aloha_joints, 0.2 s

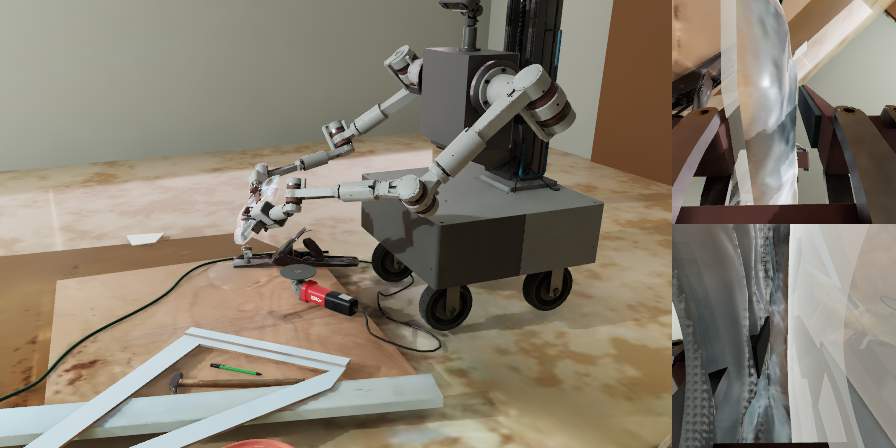R joints 136 -59 -133 -48 138 71 40, 599 -203 310, 23 97 -11, -76 11 -65, 22. L joints -135 -97 155 -47 -100 29 -63, 648 -175 262, 21 -90 -39, 75 -12 65, 33. Camera 1020 1682 937, -32 -88 -34, -94 34 0
[-2.356, -1.696, 2.697, -0.819, -1.754, 0.513, -1.105, 0.42, 2.374, -1.025, -2.325, -0.841, 2.400, 1.234, 0.701, 0.28]

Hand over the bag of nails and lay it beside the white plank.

[-2.355, -1.696, 2.698, -0.819, -1.754, 0.514, -1.107, 0.00, 2.375, -1.024, -2.325, -0.839, 2.402, 1.236, 0.701, 0.00]
